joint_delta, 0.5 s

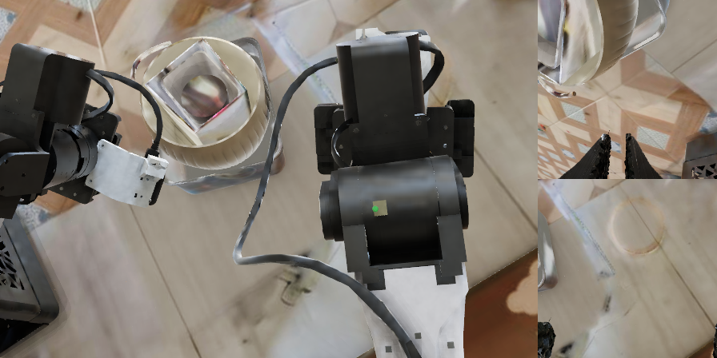R joints 7 88 99 -67 4 5, 374 -193 297, 56 -1 -83, 0 -100 1, 93. L joints -19 98 105 -75 -15 95, 375 149 248, 41 13 -90, -86 39 -33, 13. Camera 146 -198 861, 28 21 -93, 6 -98 -20

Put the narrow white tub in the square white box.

R500500500500500500501 L525451460515575474499
